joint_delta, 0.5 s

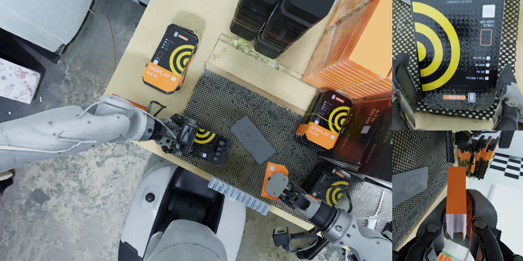R joints -55 -9 13 -120 -142 14 -16, 259 -116 150, 26 88 -39, 4 40 92, 14. L joints 30 -36 13 -92 62 -26 13, 291 109 32, 1 -79 -62, -100 3 -5, 92. Camera 337 107 708, -2 -1 -100, 30 -95 0

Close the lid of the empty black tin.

R524358507560521445483496 L576468501663559526833482
